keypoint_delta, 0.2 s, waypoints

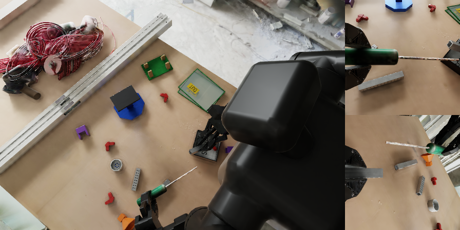R 112 881 117, -56 60 -56, -49 31 82, 18. L -79 818 -69, -8 85 52, 39 51 -77, 31. Camera 964, 0 96 27, 100 0 0

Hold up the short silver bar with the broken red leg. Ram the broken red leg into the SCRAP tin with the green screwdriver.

R473492500505516513519502482 L504511479495489513516523465
